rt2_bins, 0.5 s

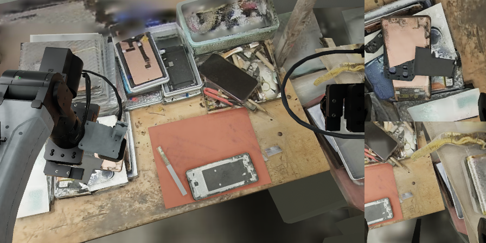R 272 -280 302, 48 -2 -88, -2 -100 1, 98. L 262 200 148, -2 0 -100, -99 17 2, 98. Camera 50 8 800, 38 -1 -93, -4 -100 0

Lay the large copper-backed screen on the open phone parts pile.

0 128 128 128 128 128 128 0 128 128 128 128 128 128 1
